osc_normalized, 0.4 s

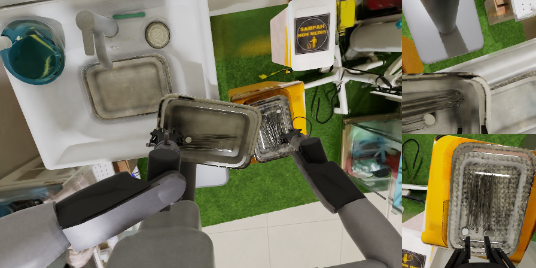R 172 -454 -141, -9 -2 -100, -29 96 0, 21. L 305 -25 108, 3 13 -99, 24 96 14, 30. Camera 508 -149 747, -33 4 -94, -10 -99 -1

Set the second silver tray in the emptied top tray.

[0.000, 0.000, 0.000, 0.000, 0.000, 0.000, 0.43, -0.013, -0.046, -0.019, 0.000, 0.000, 0.000, 0.14]
